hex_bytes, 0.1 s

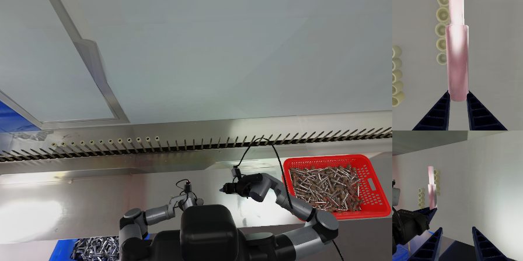R 156 1202 235, -50 85 18, 87 49 6, 41. L -35 1360 184, -2 98 20, 100 0 7, 24. Camera 1425, 0 89 45, 100 0 0

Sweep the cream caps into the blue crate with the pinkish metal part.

80080080080080080097B7D17CE7F78257EB7F5FFF
